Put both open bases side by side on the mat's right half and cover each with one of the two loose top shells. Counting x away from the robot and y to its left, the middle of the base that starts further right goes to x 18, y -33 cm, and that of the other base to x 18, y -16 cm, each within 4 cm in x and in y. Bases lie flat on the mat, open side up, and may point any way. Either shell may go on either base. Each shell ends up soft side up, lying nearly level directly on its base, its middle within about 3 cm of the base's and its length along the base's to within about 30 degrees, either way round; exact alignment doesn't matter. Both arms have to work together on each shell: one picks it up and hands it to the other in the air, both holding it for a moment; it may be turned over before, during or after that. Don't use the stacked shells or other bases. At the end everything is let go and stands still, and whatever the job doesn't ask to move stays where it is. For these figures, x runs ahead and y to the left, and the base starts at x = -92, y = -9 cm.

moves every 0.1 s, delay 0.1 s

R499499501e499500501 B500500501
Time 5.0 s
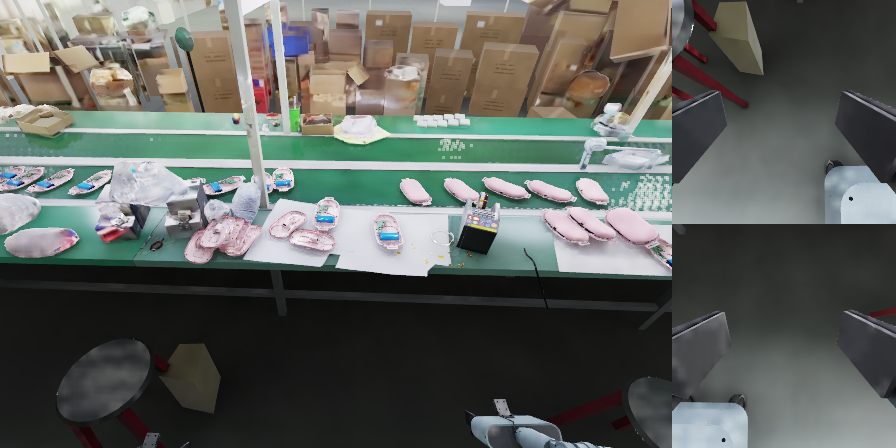C540 R601737330500586550600499502088e608654204 L399740313499586551600502499088e394651188 E500540

R492501498498502502500e496501502
R487498499497505504500e493501505 L501499501
R483494500496508506500e491502508
R480492500495510507500e488502511
R478489501494512508500e486502514
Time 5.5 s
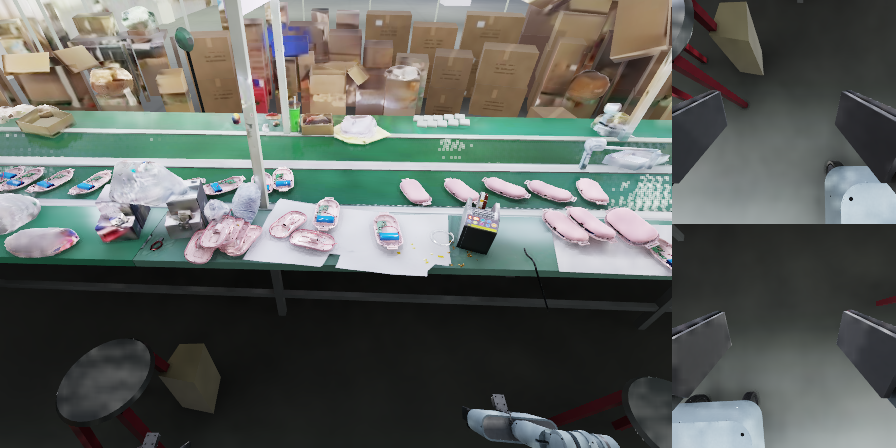C540 R597734331499589545599506490088e605655208 L399740313499586551600502499088e394651188 E500540

R476484502493514508500e484502517
R475481501493516508500e483501519
R474478500493518508500e482501519
R474475498492520508500e480500521
R474472497491521508500e479499523
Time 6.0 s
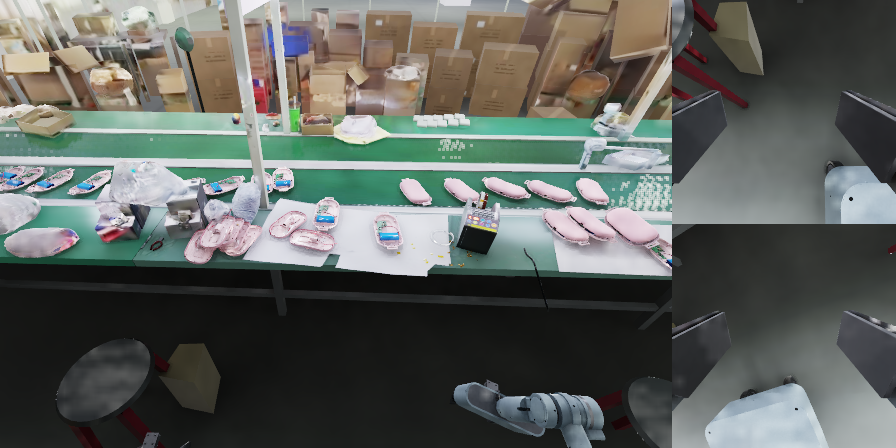C540 R586722331499595533588517455088e597655218 L399740313499586551600502499088e394651188 E500540

R476470495491522507500e479498523
R477468493491523506500e479497522
R478467492492523505500e479496522
R478467490492523505500e480495520
R480466488492523504500e481494520
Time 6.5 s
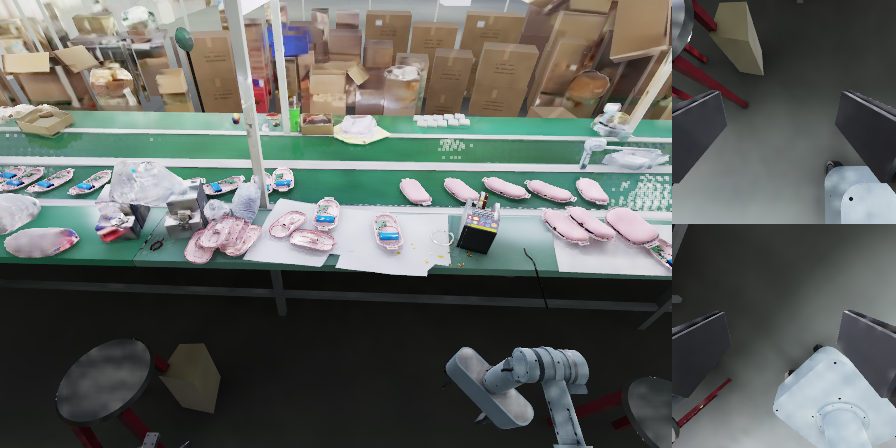C540 R576704326500599517556514418088e587653231 L399740313499586551600502499088e394651188 E500540

R481467487493522503500e481494519
R483469487493521502500e482493517
R484471486493519502500e484493516
R485473487495517502500e485494513
R487478488496515501500e488495510
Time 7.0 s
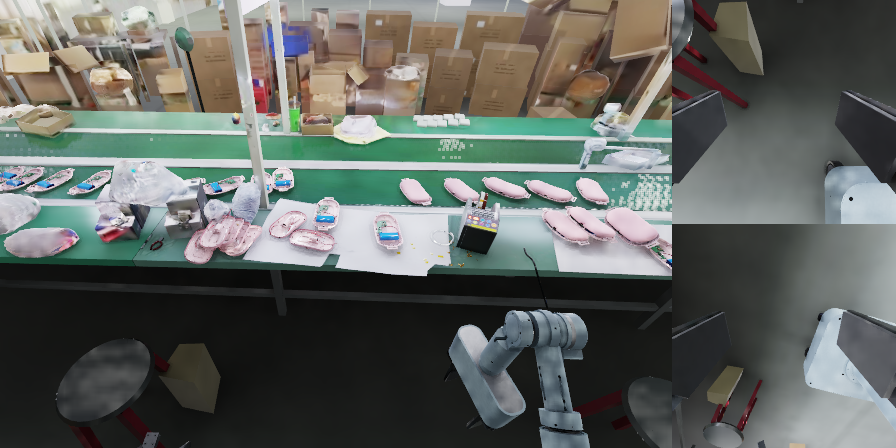C540 R569686320500600505518505402088e579650240 L399740313499586551600502499088e394651188 E500540

R488483490496512501500e490495509
R491488493497508500500e492496506
R494494495498504500500e494498503
R495499497e497499500
R496502498
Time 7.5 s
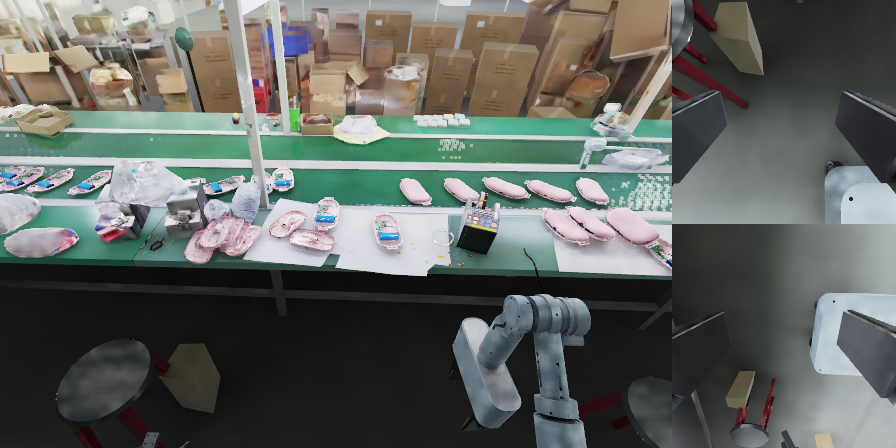C540 R567680317501600501504501400088e575648244 L399740313499586551600502499088e394651188 E500540

R497502498
R497502498
R496502498
R496502498
R497502498
R498502499
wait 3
L504499500e501501501
L514497502498499499500e505502505
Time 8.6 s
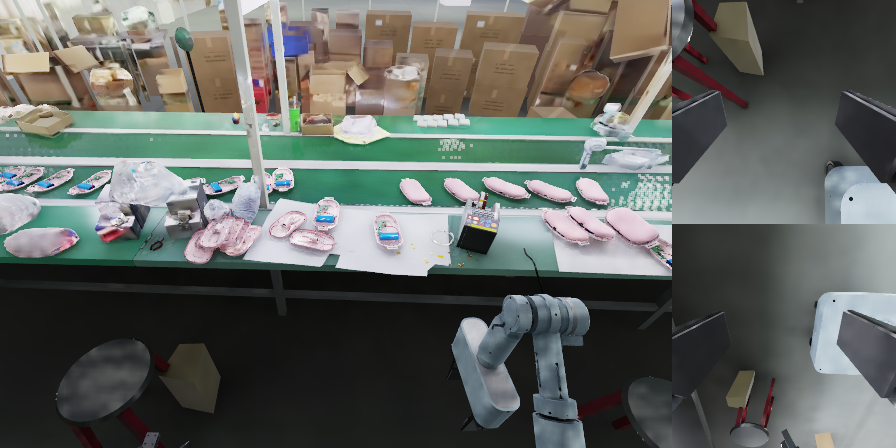C540 R566680317500600501504501400088e575648244 L399740313499586551600502499088e395651189 E500540

L527494505496499497500e509505512
L539488509496499496500e513506517
L550482511495498496500e517507522
L557476511494498495500e520507527
L561470511494498495500e522507530
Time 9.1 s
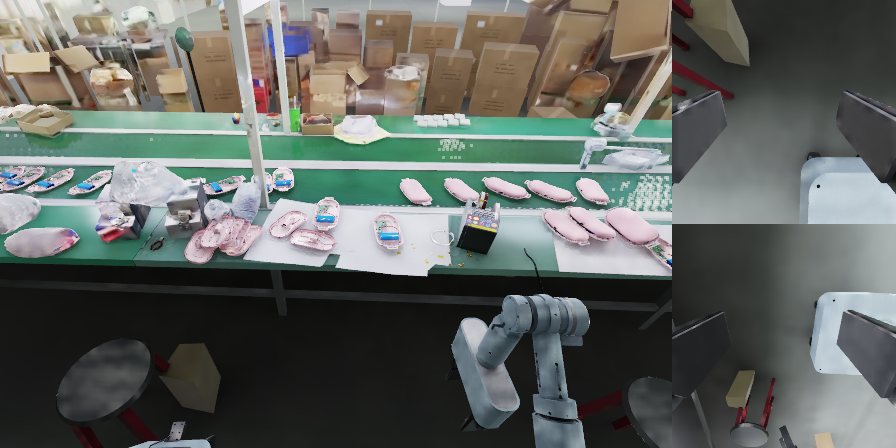C540 R566680317500600501504501400088e575648243 L421733315503591541600495502088e402654198 E500540

L560464510494498497500e524506532
L558457508494498498500e526504534
L556451507495498498500e526502535
L549449504496498499500e526500535
L544448502497497500500e525498533
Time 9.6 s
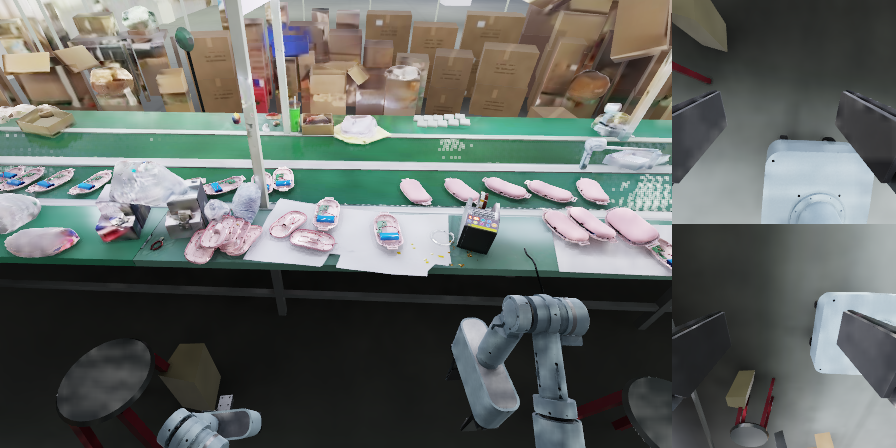C540 R566680317500600501504501400088e575648243 L450711317504595530599493508088e414656215 E500540

L537449499497497501500e524496532
L530452497498498501500e522495529
L525456497499498501500e519495524
L518465496500498501500e515495520
L512474497500498501500e511496514
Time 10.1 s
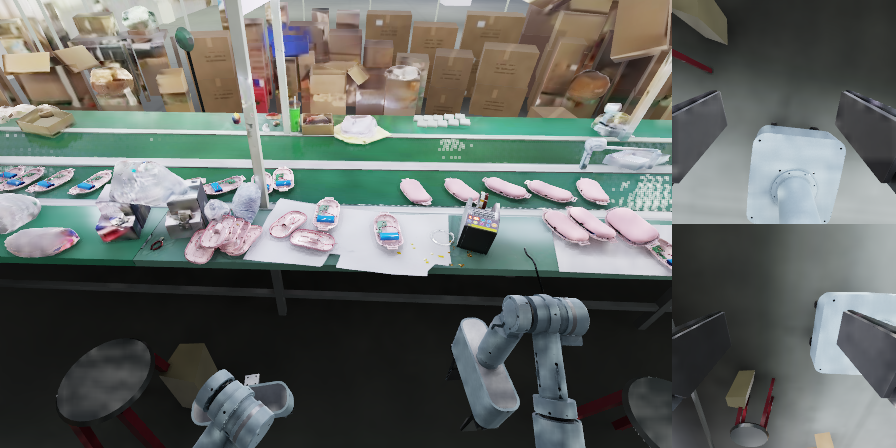C540 R566680317500600501504501400088e575648243 L465687316501597526599496513088e425654228 E500540

L506485499e507497509
L503493501e503499503
hold
hold
hold
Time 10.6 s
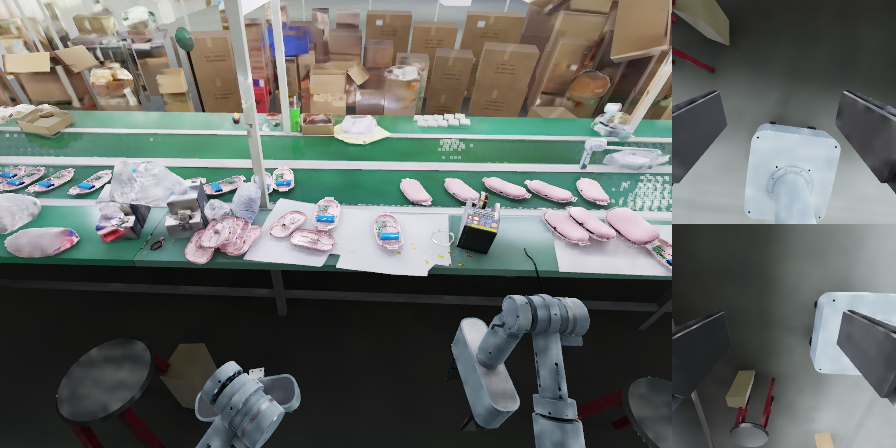C540 R566680317500600501504501400088e575648244 L467683315500597526599496514088e427653233 E500540

hold
B505500500
B510501500
B515501500
B518502500
B519502500
B519503500
B519503500
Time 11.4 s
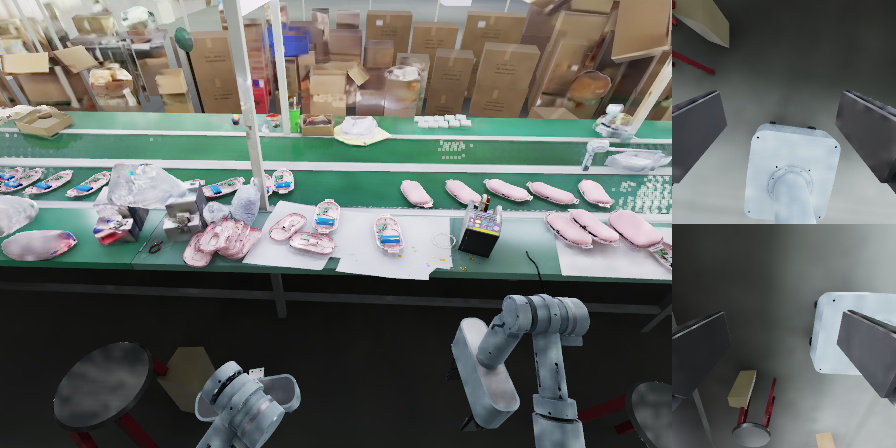C540 R565680315500600501504501400088e574648242 L465683313500597526599496514088e426653230 E500540

B519503500
B519503500
B519503500
B519503500
B519502500
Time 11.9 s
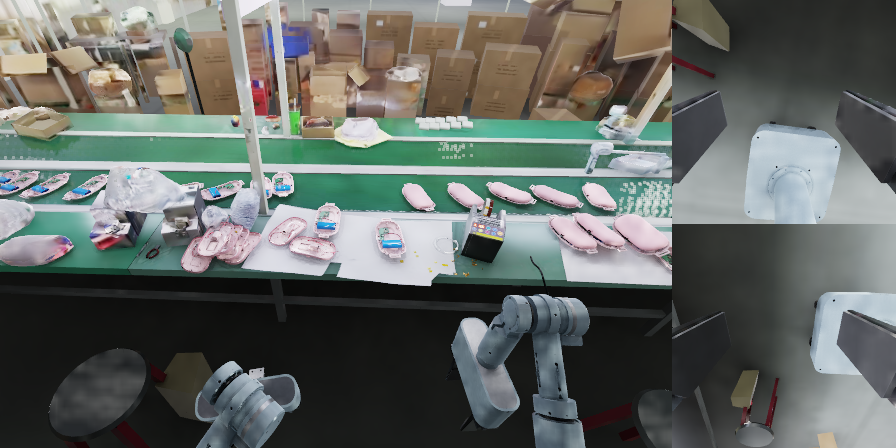C540 R563678313500600501503501400088e570646240 L463681313500597526599496513088e423650230 E500540

B519502500
B519502500
B519503500
B519503500
B520503500
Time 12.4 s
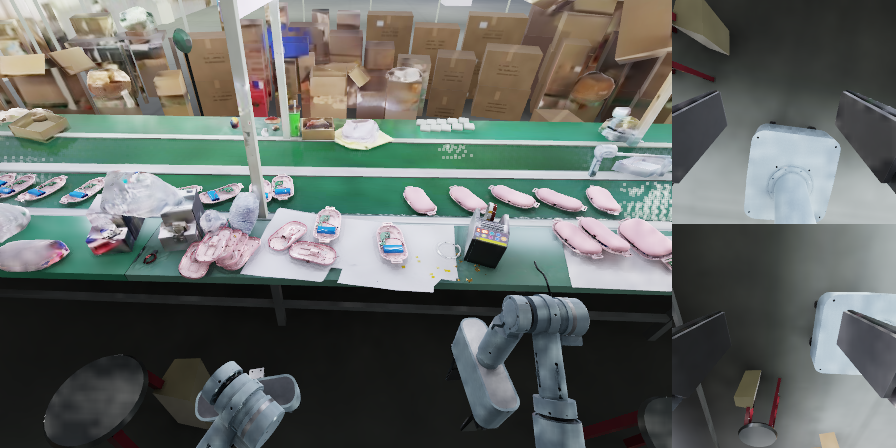C540 R564676322500600501505501400088e574644249 L465679319500597526599496515088e426648235 E500540

B520503500
B520503500
B519503500
B519503500
B519503500
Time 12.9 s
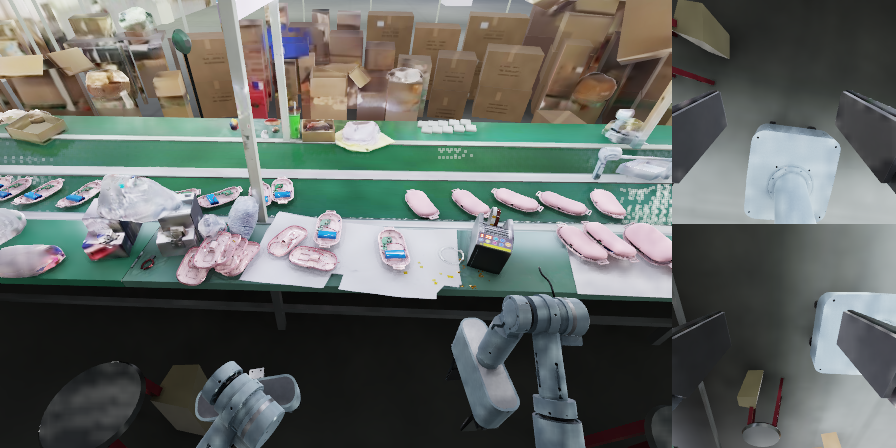C540 R562676317500600501505501400088e571645244 L463679315500597526599496515088e424649231 E500540

B519503500
B519503500
B519503500
B519502500
B519502500
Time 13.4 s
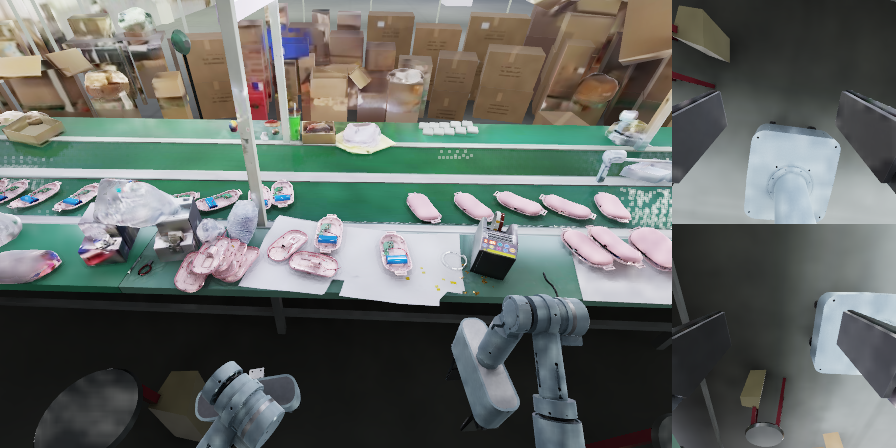C540 R565675317500600501504501400088e574644243 L466678315500597526599496514088e426648232 E500540

B520502500
B520503500
B520503500
B519503500
B519503500
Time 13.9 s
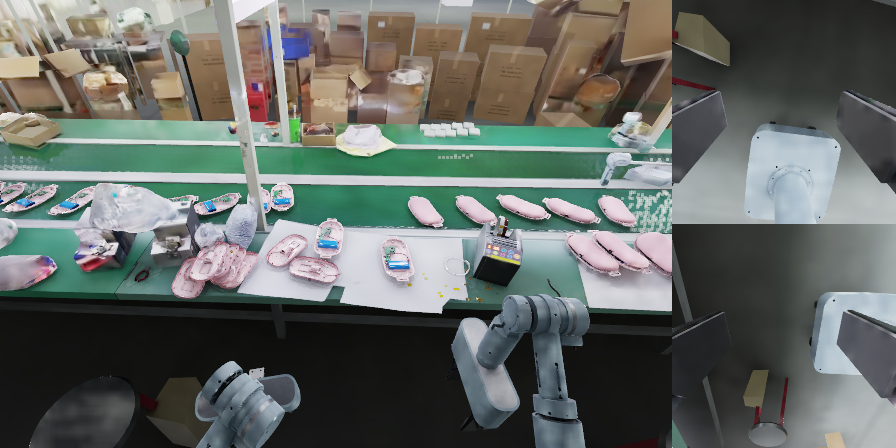C540 R561675320500600501505501400088e570643247 L461677318500597526599496515088e422647235 E500540

B519503500
B519503500
B519503500
B519503500
B519503500
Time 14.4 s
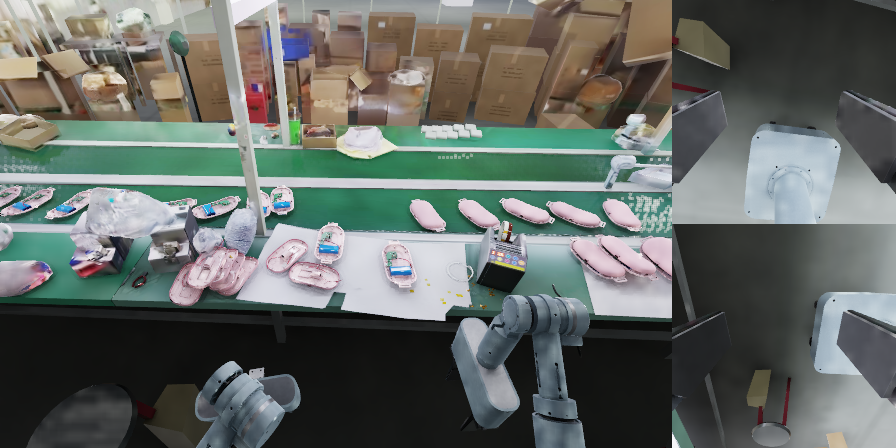C540 R566677316500600501504501400088e574645242 L466680314500597526599496514088e427650231 E500540

B519503500
B519503500
B519502500
B519502500
B520502500
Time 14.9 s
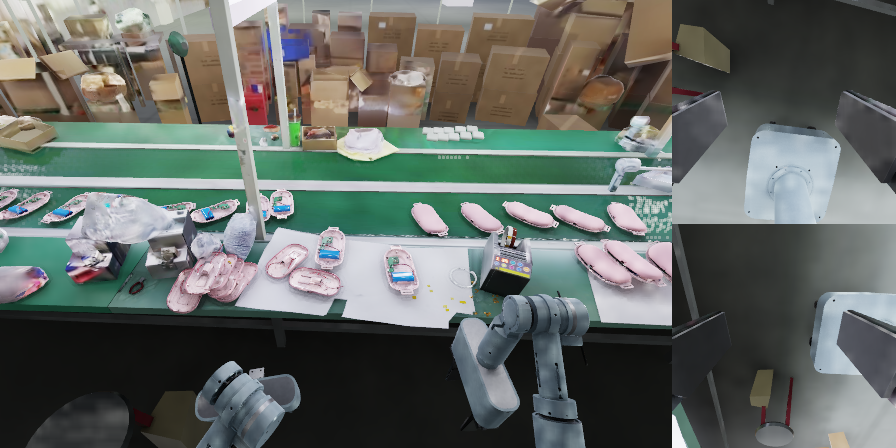C540 R558678318500600501503501400088e566647245 L459681317500597526599496514088e419651234 E500540

B520503500
B520503500
B519503500
B519503500
B519503500
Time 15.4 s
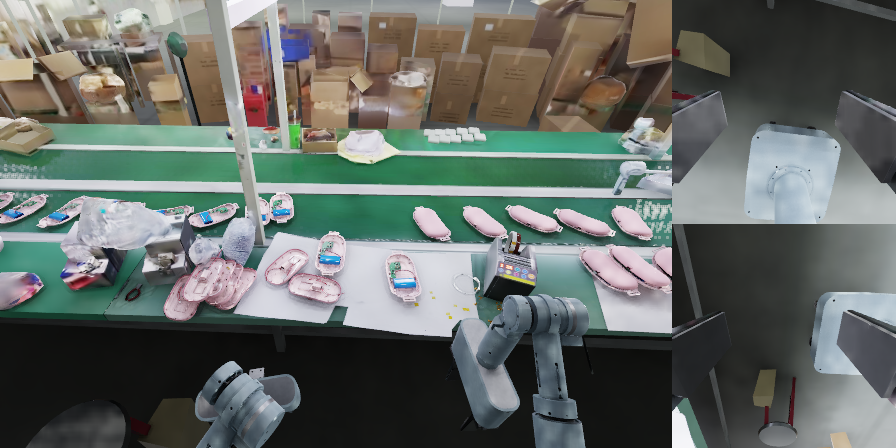C541 R568678315500600501504501400088e577647242 L469681314500597526599496514088e429651230 E500540

B519503500
B519503500
B519503500
B519503500
B519503500
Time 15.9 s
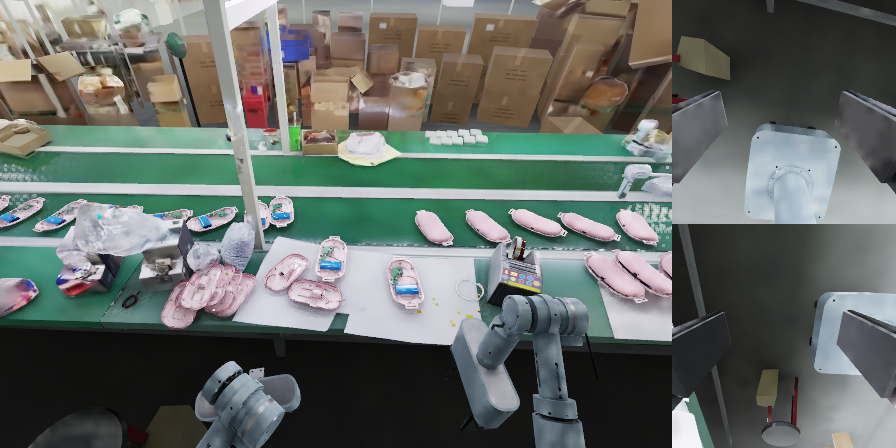C540 R563676319500600501504501400088e572644246 L464678317500597526599496515088e425648234 E500540

B519503500
B519502500
B520502500
B520502500
B520503500
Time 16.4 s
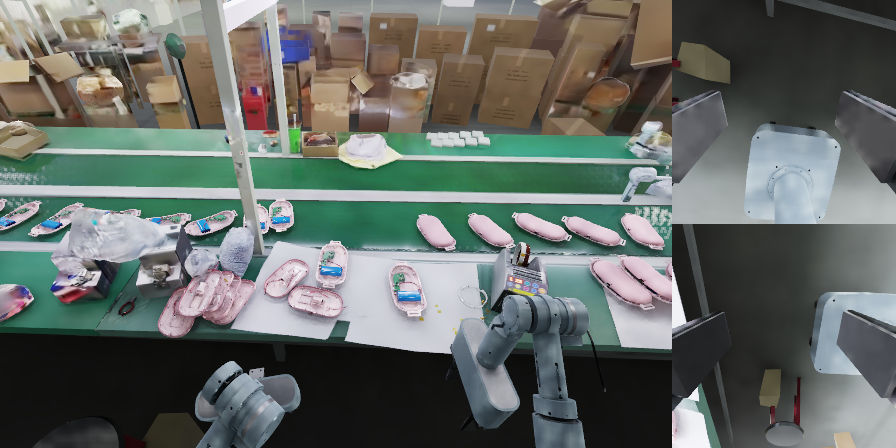C540 R565673317500600501504501400088e573641244 L465675316500597526599496514088e425645233 E500540

B519503500
B519503500
B519503500
B519503500
B519503500
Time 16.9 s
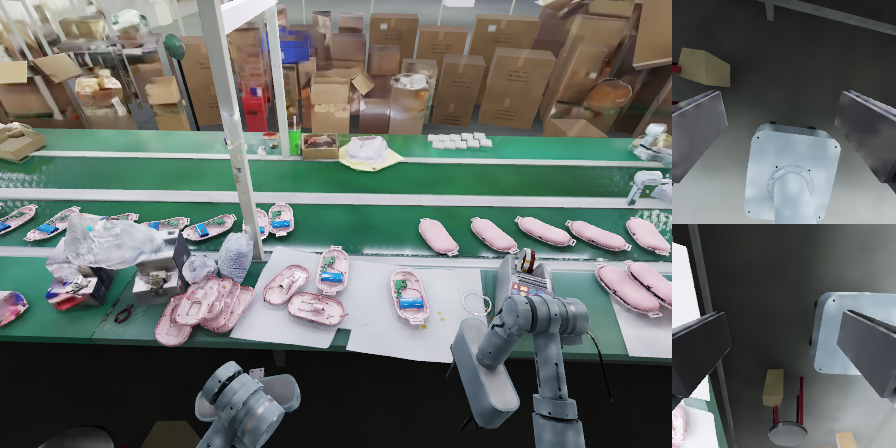C538 R564675320500600501503501400088e571643247 L464677320500597526599496513088e423647237 E500540

B519503500
B519503500
B519503500
B519503500
B519503500
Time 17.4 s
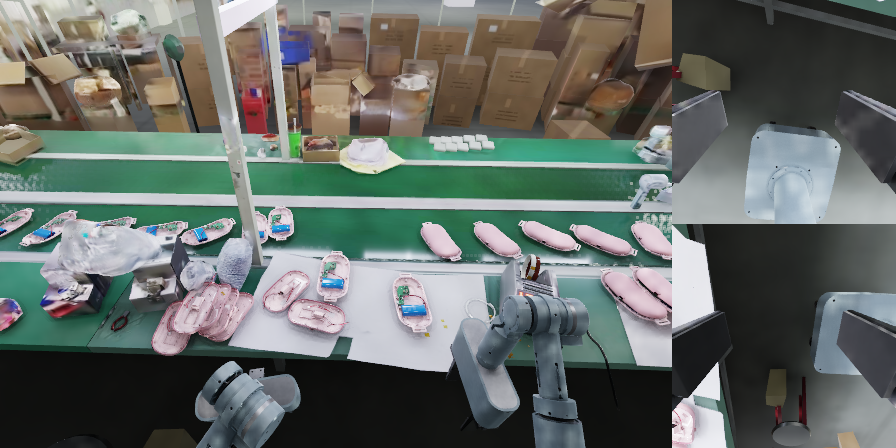C540 R566676315500600501503501400088e574644242 L466679314500597526599496514088e426649231 E500540

B519502500
B520502500
B520502500
B520503500
B519503500
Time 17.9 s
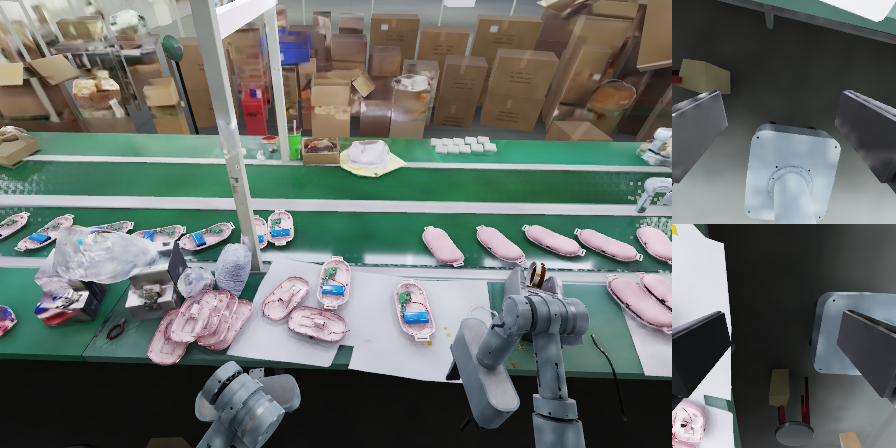C540 R564679320500600501504501400088e572648247 L464682319500597526599496514088e425652235 E500540

B519503500
B519503500
B519503500
B519503500
B519503500
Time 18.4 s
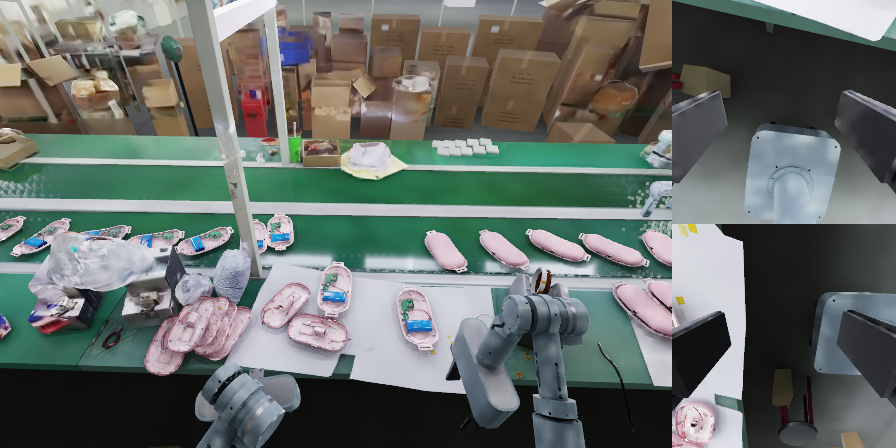C540 R564676319500600501504501400088e572645246 L464679318500597526599496514088e424649235 E500540

B519503500
B519503500
B519503500
B519503500
B520502500
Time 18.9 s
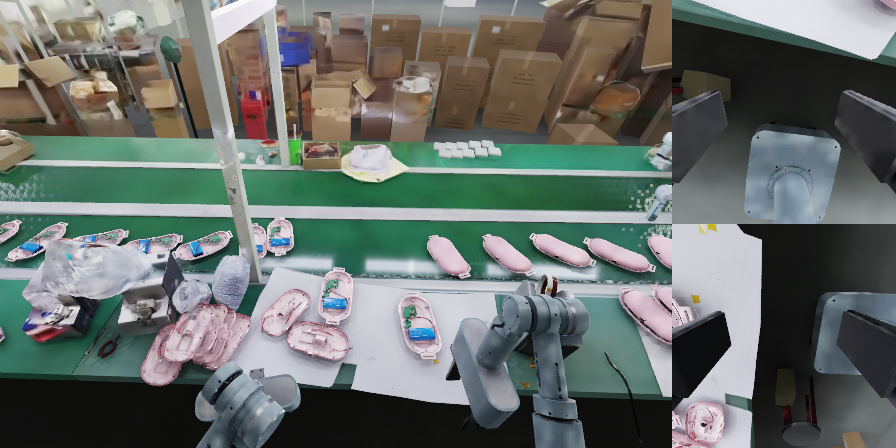C540 R562673317500600501504501400088e571641244 L463676316500597526599496514088e423645233 E500540

B520502500
B520502500
B519503500
B519503500
B519503500
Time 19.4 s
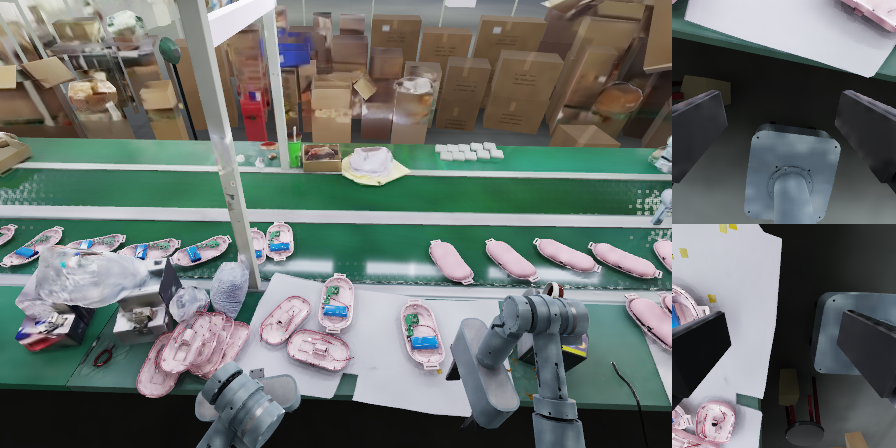C540 R566676318500600501505501400088e575644245 L466679316500597526599496515088e427648233 E500540

B519503500
B519503500
B519503500
B519503500
B519503500
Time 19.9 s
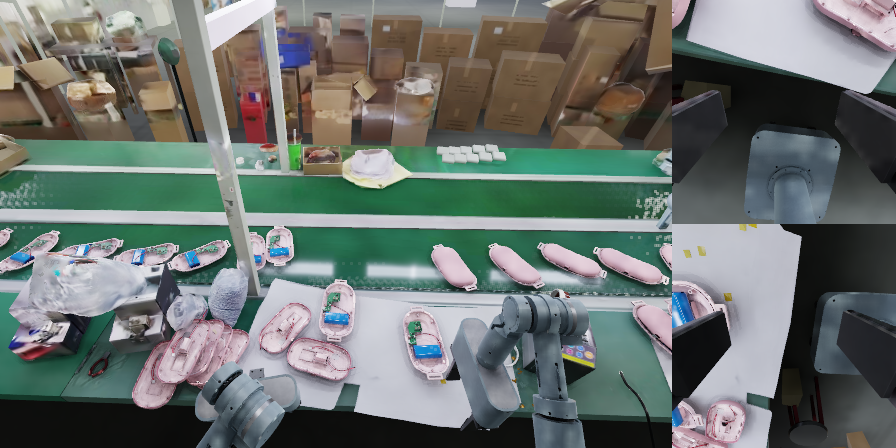C540 R563676318500600501504501400088e572644245 L464679317500597526599496514088e425649233 E500540

B520503500
B520503500
B520502500
B519502500
B519502500
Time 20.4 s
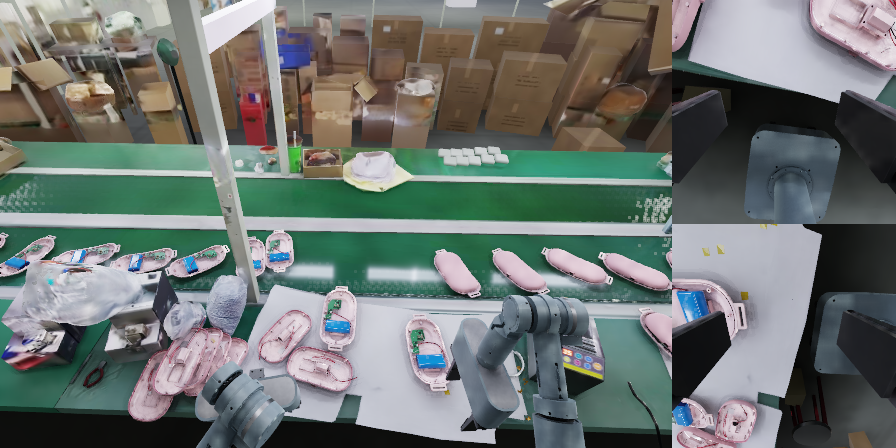C540 R563678318500600501504501400088e571646244 L463680316500597526599496514088e424650233 E500540

B519503500
B519503500
B519503500
B519503500
B519503500
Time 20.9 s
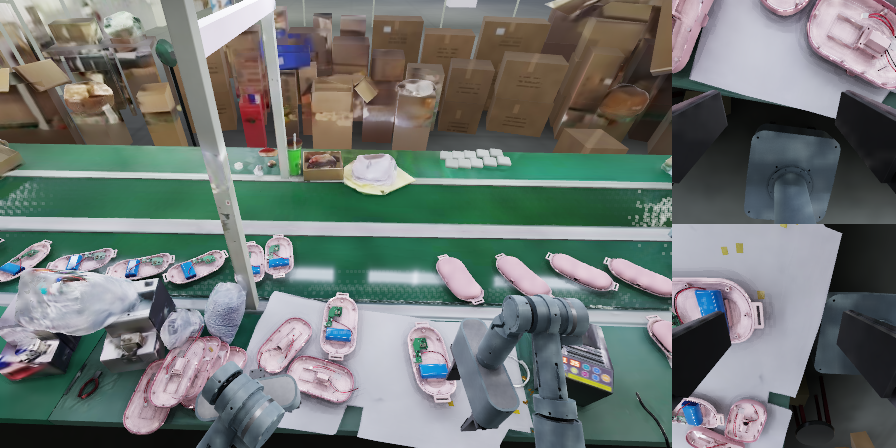C540 R565675315500600501504501400088e574643242 L466678314500597526599496514088e426647230 E500540

B519503500
B519503500
B520503500
B520503500
B520503500
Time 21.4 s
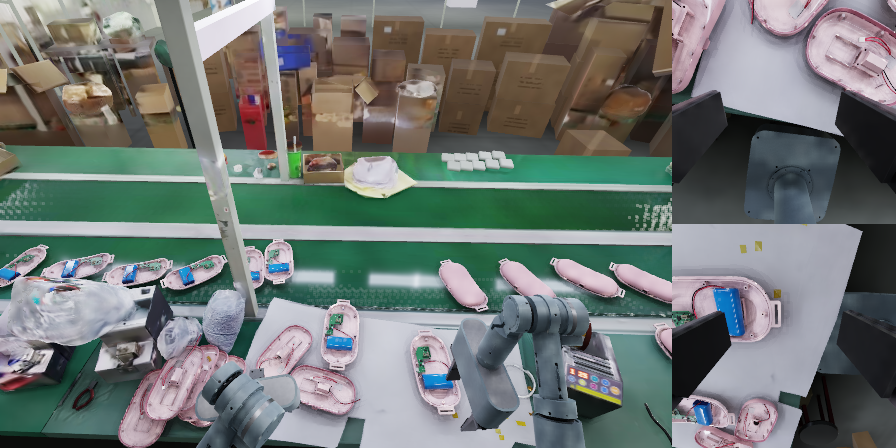C540 R562677317500600501503501400088e570645244 L463679317500597526599496513088e423649234 E500540

B519503500
B519502500
B519502500
B519502500
B519503500
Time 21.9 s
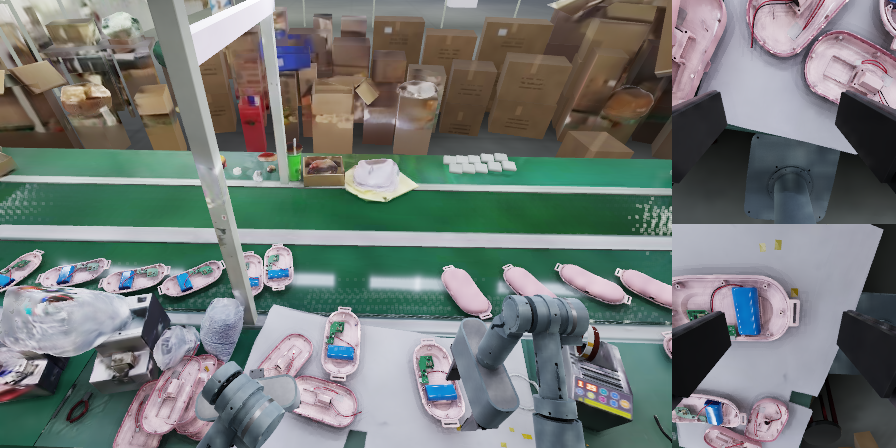C540 R565673319500600501503501400088e573641246 L466676318500597526599496514088e426646235 E500540

B519503500
B519503500
B519503500
B519503500
B519503500
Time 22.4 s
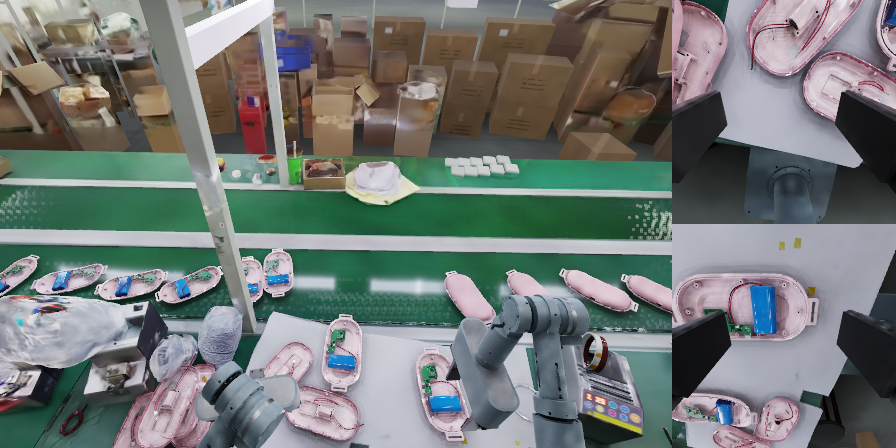C539 R567674319500600501505501400088e577643246 L467677316499597526599496516088e429647232 E500540

B519503500
B519503500
B519503500
B520503500
B515502500
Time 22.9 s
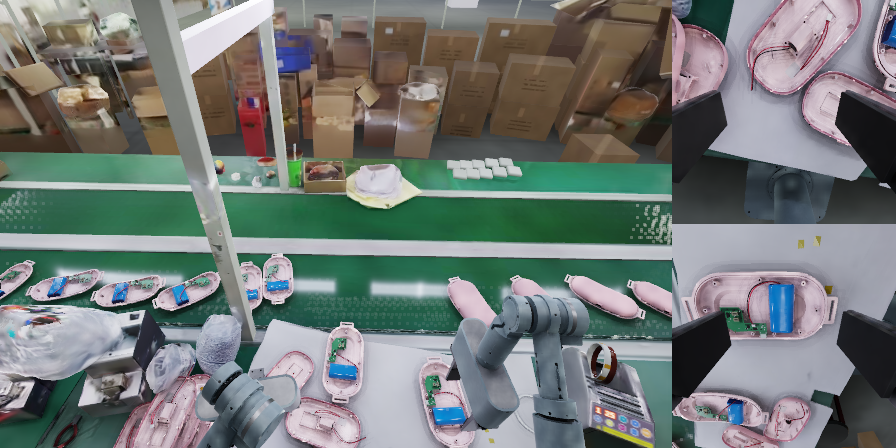C541 R566675315500600501504501400088e575643241 L467678313500597526599496515088e428648229 E500540

B510501500
B505501500
hold
hold
hold
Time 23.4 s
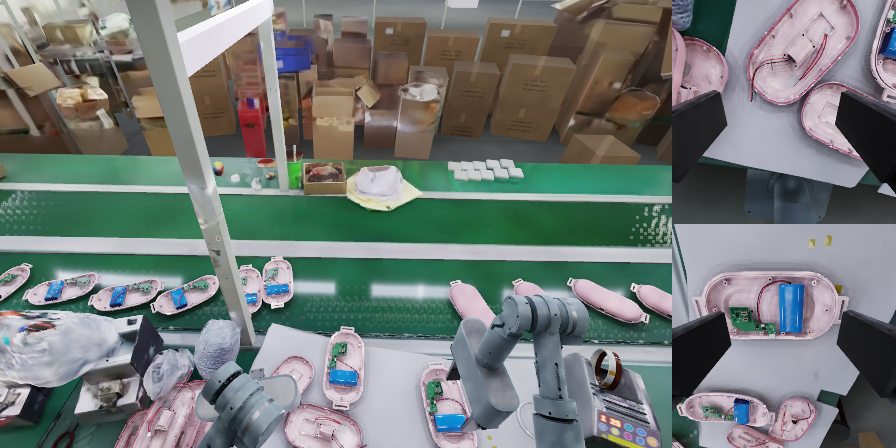C540 R560677318500600501505501400088e570646243 L461680316500597526599496515088e422650232 E500540

R500515498e502503490
R500544491e506509472
R500549486e507509468
R501525489e504505483
R501505496
hold
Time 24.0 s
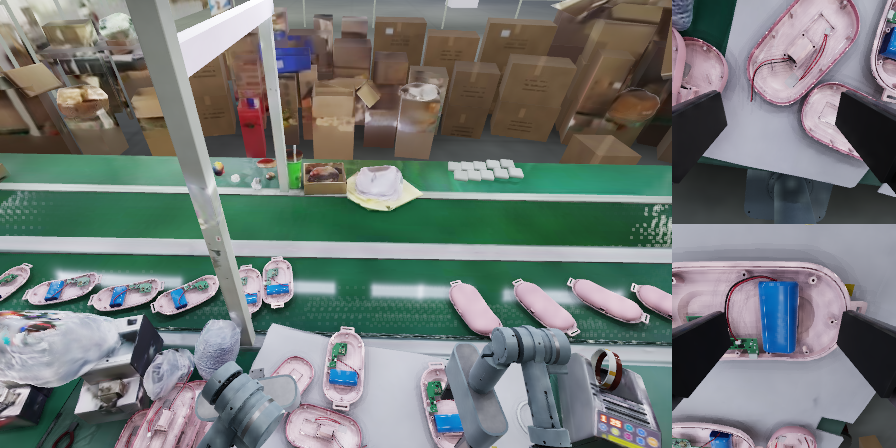C540 R560692314500600500505500400088e571648235 L461680316500597526599496515088e422650232 E500540

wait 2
R500501501500501500495
R500503503500502500495
R500507502500501500489
R500510500500500500489
R500510499500500500489e509502498
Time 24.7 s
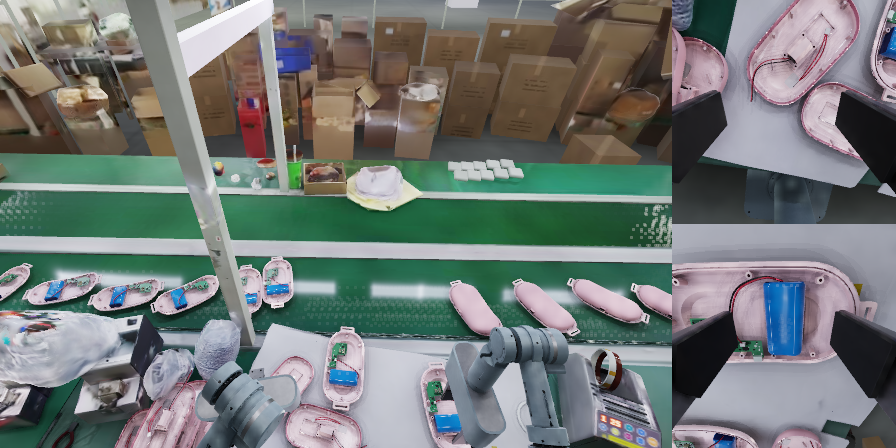C540 R560694316500600501504501400073e572648235 L461680316500597526599496515088e422650232 E500540

R500507499500500500489e510502500
R501505500500500500489
R500502500500500500489
R500500500500500500489
R500500500500500500489
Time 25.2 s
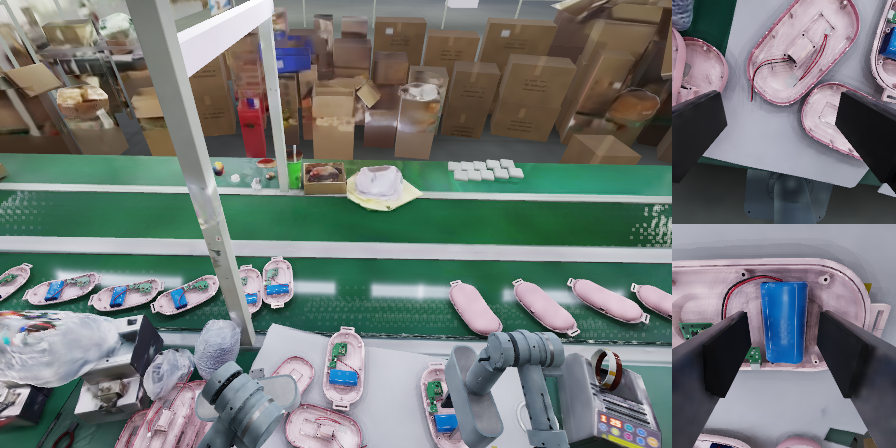C540 R560696316500600501503501400049e574649234 L461680316500597526599496515088e422650232 E500540

R500500500500500500489
R500500500500500500489
R500500500500500500489
R500500500500500500489
R500500500500500500489
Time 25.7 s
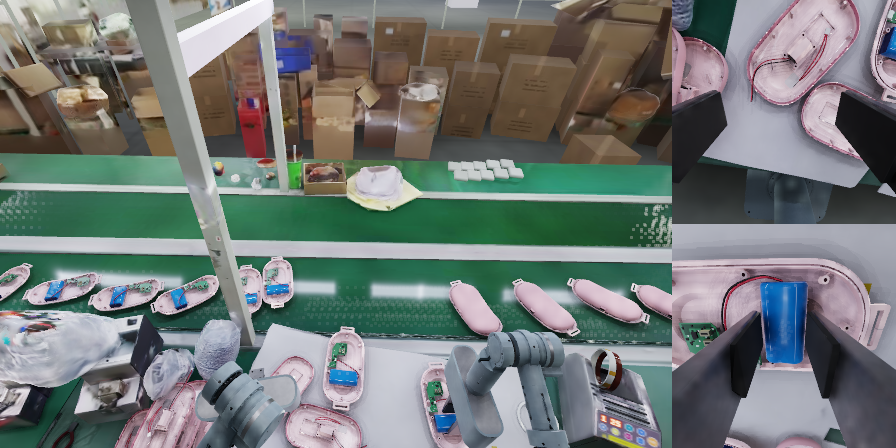C540 R560696315500600501503501400034e574649234 L461680316500597526599496515088e422650232 E500540

R500500500500500500495
R500500500500500500495
R500494500500500500495
R500488500500500500505
R500487500
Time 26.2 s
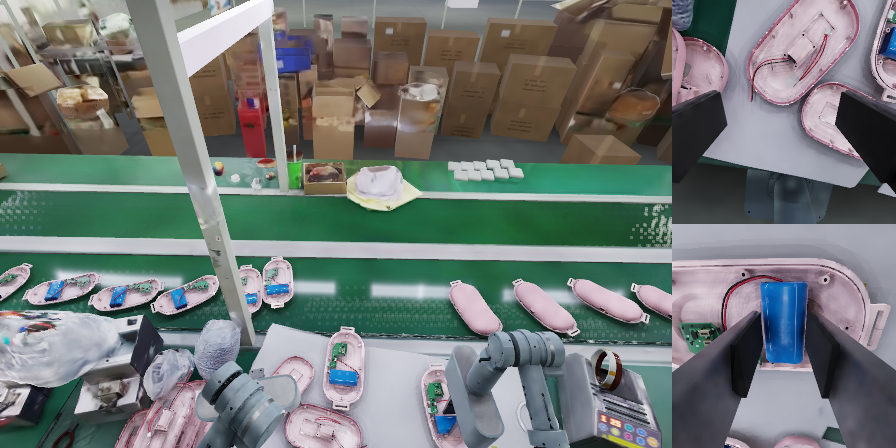C540 R560695315500600500503500400034e574649235 L461680316500597526599496515088e422650232 E500540

R500486501
R500486501
R500486501e506499509
R500492501e506500506
R501498501
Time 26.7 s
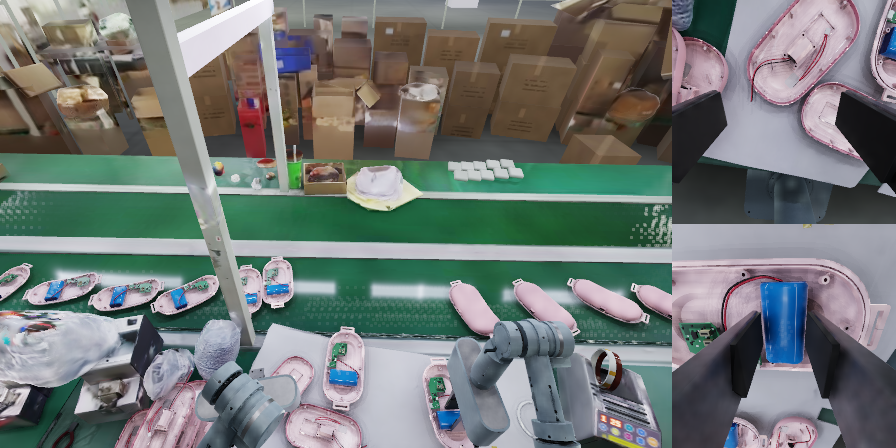C540 R560688315500600500503500400034e575648238 L461680316500597526599496515088e422650232 E500540

hold
hold
R505500500500498500500e501500500
R518502497500495500500e505501496
R534504493500493501500e509503491
R544505491500491501500e511504488
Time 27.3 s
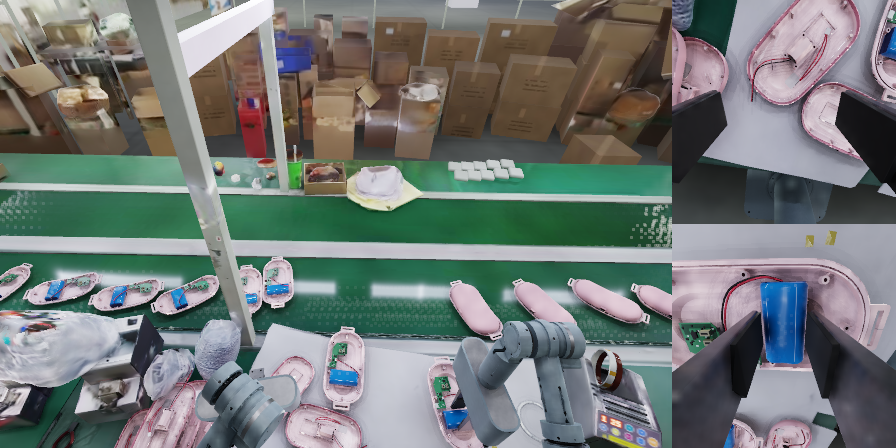C540 R567688314499600501511501401034e577649236 L461680316500597526599496515088e422650232 E500540

R547505489500491500500e512503488
R540504489500492499500e510503489
R527502492500495499500e507502493
R510501496e502501498
R502500499
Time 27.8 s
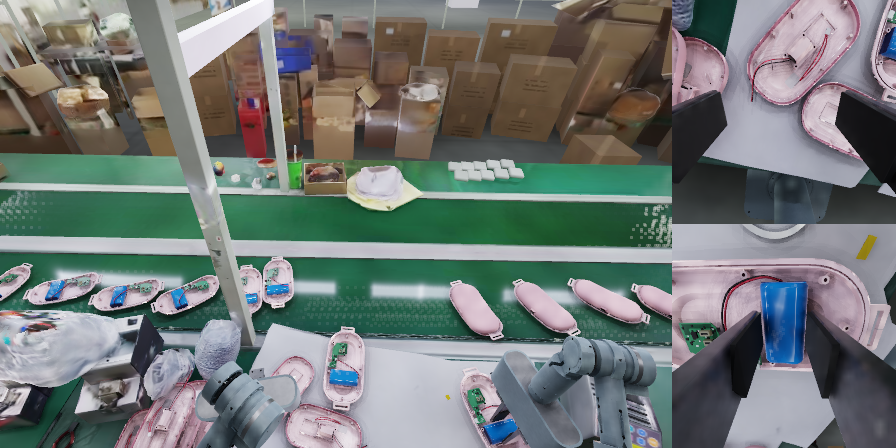C540 R584690310500600501522501403034e581650231 L461680316500597526599496515088e422650232 E500540

hold
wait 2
R500506500
R500511500
R500508499
R500507499
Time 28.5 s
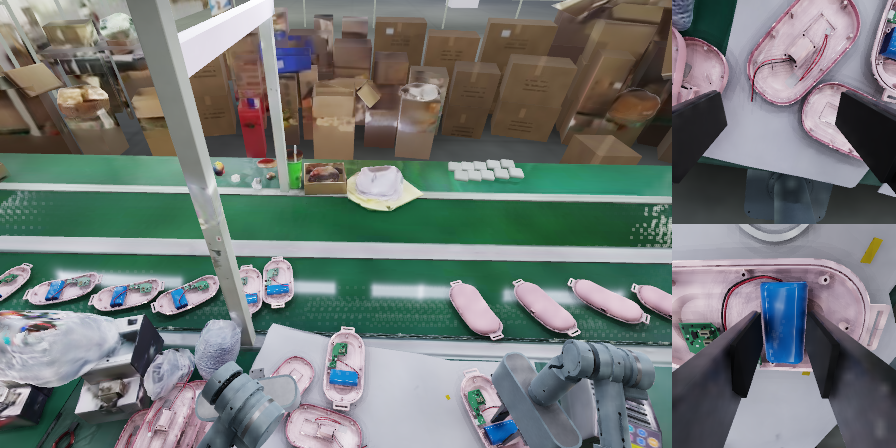C540 R585693310500600501523500403034e581650230 L461680316500597526599496515088e422650232 E500540

R500509499
R500506499
R500504500
R500505500
R500503500499500500514
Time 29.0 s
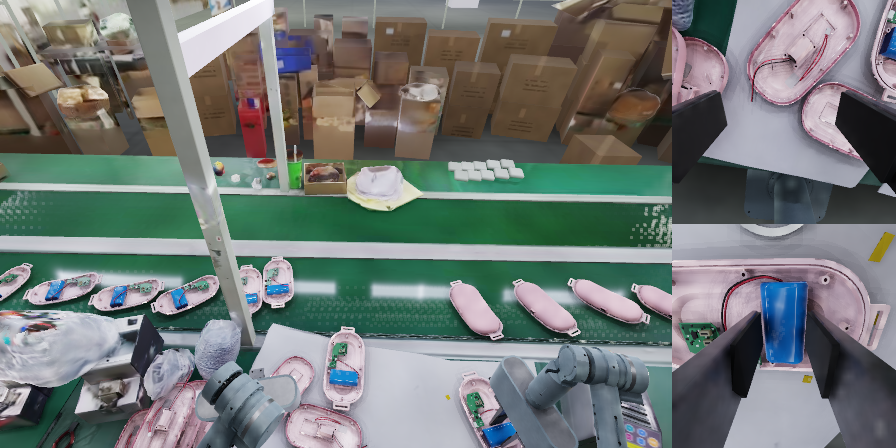C540 R585696310501600501523501403034e581650229 L461680316500597526599496515088e422650232 E500540

R500500500499500500512
hold
hold
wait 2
R500494500
R500488500
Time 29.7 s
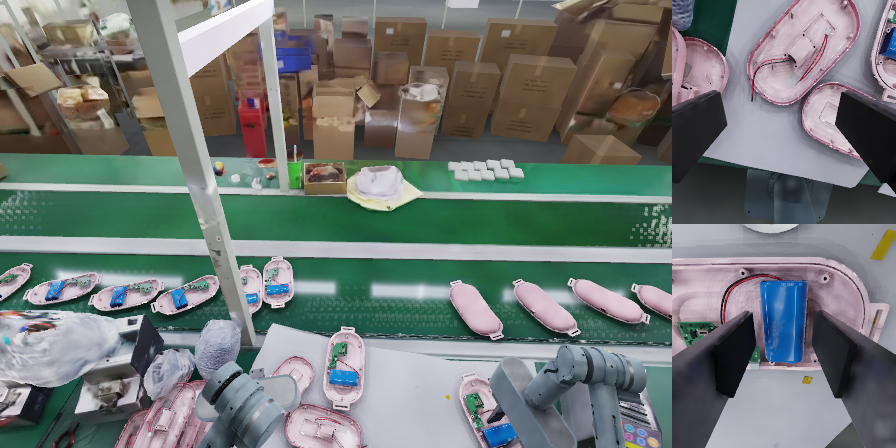C540 R584696309500600500523500403046e581650229 L461680316500597526599496515088e422650232 E500540

R500487500
R500487500
R500486501
R500488501
R500494501
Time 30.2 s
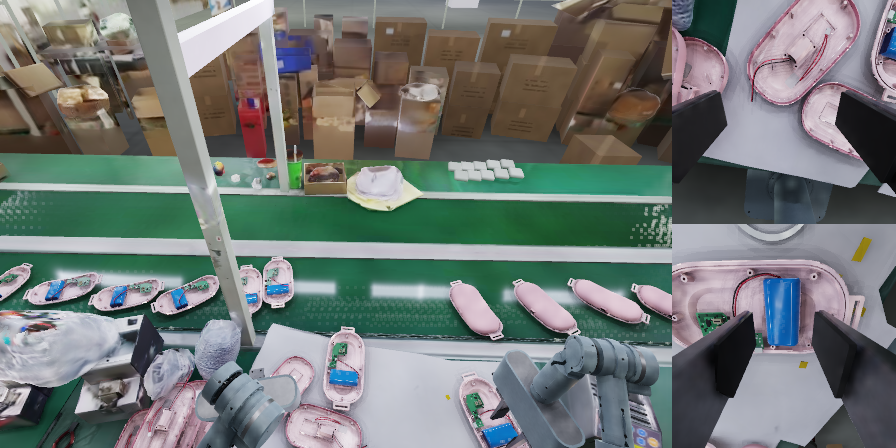C540 R584688309500600500522500403046e581650232 L461680316500597526599496515088e422650232 E500540

hold
hold
hold
R496501503e498500501
R484503510500503501500e493498507
R468506520499505503500e486495515
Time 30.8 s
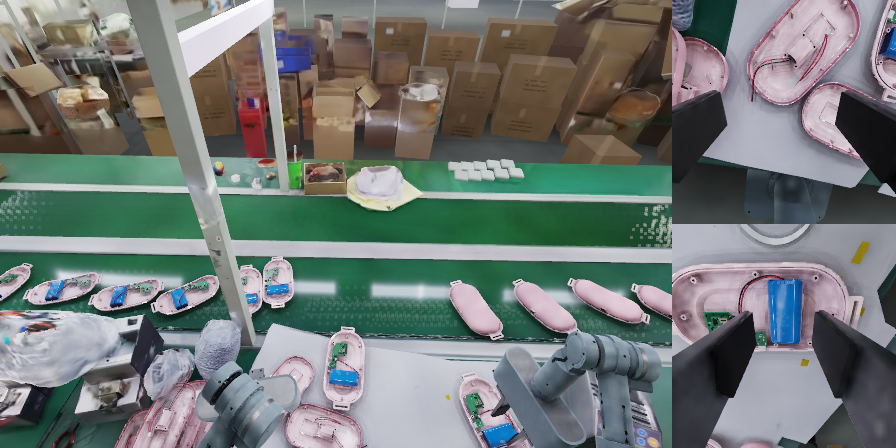C540 R582689311500600500520500402046e579649235 L461680316500597526599496515088e422650232 E500540

R451507528499506504500e479492523
R438506532499507504500e475489528
R429504534498508504500e471485532
R421501535498508503500e468481535
R419499530498507501500e467478533
